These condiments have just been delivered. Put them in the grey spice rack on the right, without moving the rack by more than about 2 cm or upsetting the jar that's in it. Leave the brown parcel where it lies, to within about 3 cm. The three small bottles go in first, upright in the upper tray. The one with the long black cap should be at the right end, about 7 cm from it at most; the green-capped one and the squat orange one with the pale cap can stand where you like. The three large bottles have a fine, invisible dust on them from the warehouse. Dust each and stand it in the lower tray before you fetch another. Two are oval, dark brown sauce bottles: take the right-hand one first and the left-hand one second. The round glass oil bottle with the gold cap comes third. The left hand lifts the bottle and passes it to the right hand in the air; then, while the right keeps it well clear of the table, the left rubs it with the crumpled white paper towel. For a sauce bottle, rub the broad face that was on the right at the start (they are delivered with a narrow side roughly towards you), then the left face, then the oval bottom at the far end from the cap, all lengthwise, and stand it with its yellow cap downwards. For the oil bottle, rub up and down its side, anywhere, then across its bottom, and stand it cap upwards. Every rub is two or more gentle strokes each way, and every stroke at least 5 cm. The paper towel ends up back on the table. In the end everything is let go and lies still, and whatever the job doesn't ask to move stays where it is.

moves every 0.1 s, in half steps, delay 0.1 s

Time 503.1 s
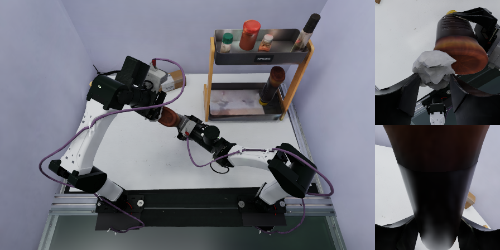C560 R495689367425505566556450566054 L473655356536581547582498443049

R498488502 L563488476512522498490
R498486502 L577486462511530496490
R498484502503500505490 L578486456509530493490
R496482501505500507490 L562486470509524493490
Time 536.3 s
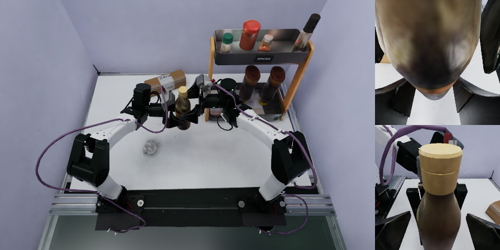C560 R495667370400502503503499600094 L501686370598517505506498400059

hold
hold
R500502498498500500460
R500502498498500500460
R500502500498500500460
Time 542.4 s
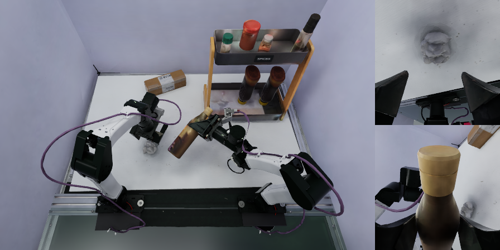C560 R508686360425501566523594524058 L458718357506599514592500461095

R500506500
R500506500
R500506500
R500506500
R500506500
R500506500
R500504500 L502522498500502500500
R500504500 L502542498500506500500
R500504500 L502544498500506500500
R500504500 L504546503502506500500
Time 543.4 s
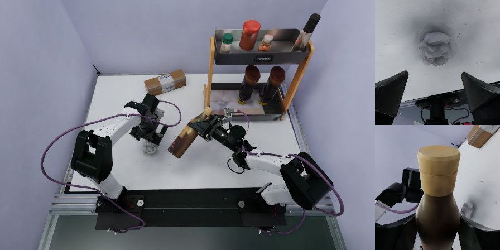C560 R508686360425501566523594524058 L457721356506599514592500460095

R500504500 L507544509502506498500
R500504500 L507546507
R498504500 L505546505
R500504500 L505540505
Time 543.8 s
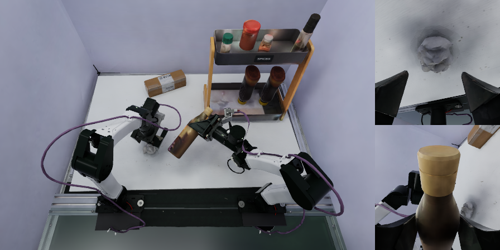C560 R508686360425501566523594524058 L457726356506599515591500459095

R500504500 L505532505
R500504500 L505528505
L506530503
L504532501
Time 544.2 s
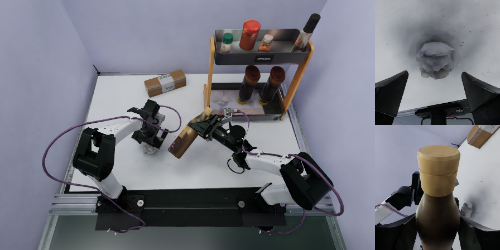C560 R508686360425502566523594524058 L458729356507599516591500459095

L502536498
L502528498
L504522501
L504516501
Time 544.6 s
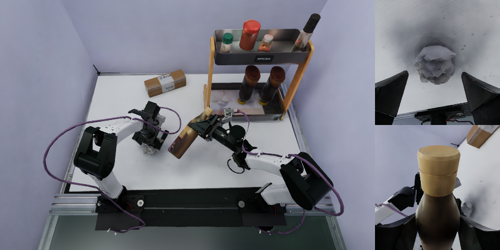C560 R508687360425502566523594524058 L458732356507599515591500459095

L504516501
L502516498
L502516498
L503512496
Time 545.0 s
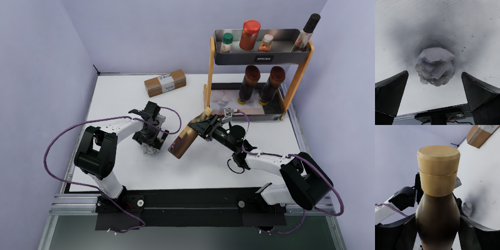C560 R508687360425502566523594524058 L458732357507599515591500458095

L503508496
hold
hold
hold
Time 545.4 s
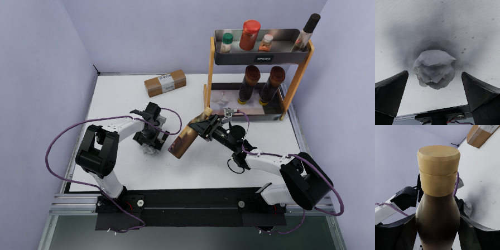C560 R508687360425502566523594524058 L458733356506599514591500458095

hold
L500500498500500500460
L500500500500500500460
L500500500500500500460
